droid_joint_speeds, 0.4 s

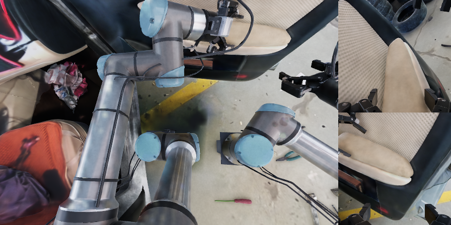R joints -35 4 -135 -95 62 -158, 251 -294 755, 73 22 -64, 33 -94 5, 87. L joints -89 -67 -126 -52 41 -70, 386 -125 773, 30 -74 -60, -75 21 -63, 78. Camera 24 6 1220, 20 18 -96, 3 -98 -18

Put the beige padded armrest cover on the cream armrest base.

[0.00, 0.00, 0.00, 0.00, 0.00, 0.00, 0.00, 0.01, 0.08, 0.02, -0.12, 0.00, 0.01, 0.12]
